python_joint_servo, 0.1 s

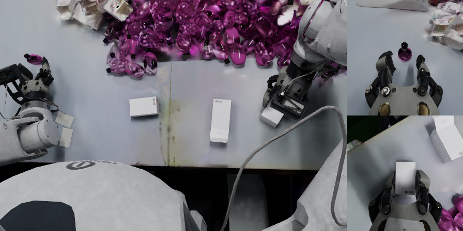R joints 6 -54 -63 -67 -107 -23 -69, 264 -289 20, -62 35 -71, 50 87 0, 51. L joints 42 -33 19 -91 -33 34 68, 402 414 39, 91 30 -29, 31 -95 -1, 59. Camera 154 -194 854, 11 21 -97, 2 -98 -21
right.servo_j([0.105, -0.942, -1.104, -1.162, -1.866, -0.402, -1.199])
right.gripper.move(0.051)
left.servo_j([0.740, -0.572, 0.332, -1.590, -0.577, 0.591, 1.182])
left.gripper.move(0.059)

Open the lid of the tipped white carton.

right.gripper.move(0.048)
left.servo_j([0.710, -0.427, 0.336, -1.800, -0.583, 0.601, 1.135])
left.gripper.move(0.060)
